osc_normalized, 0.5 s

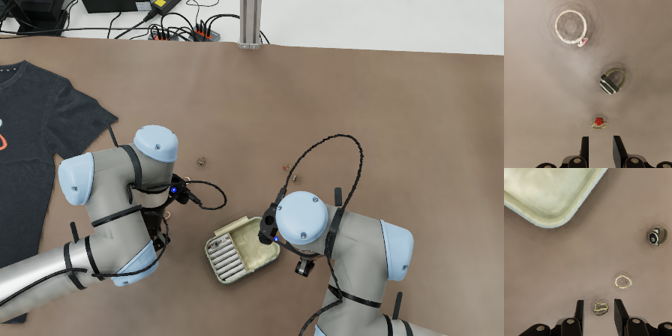R 359 -190 64, 5 -28 -96, 92 -37 16, 31. L 351 211 40, -45 25 -86, -58 -81 6, 25. Camera 211 -28 844, 40 -1 -92, 3 -100 3

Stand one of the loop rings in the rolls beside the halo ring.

[-0.001, -0.073, -0.053, -0.083, 0.104, 0.062, 0.29, 0.002, 0.003, -0.004, 0.036, 0.000, 0.031, 0.43]
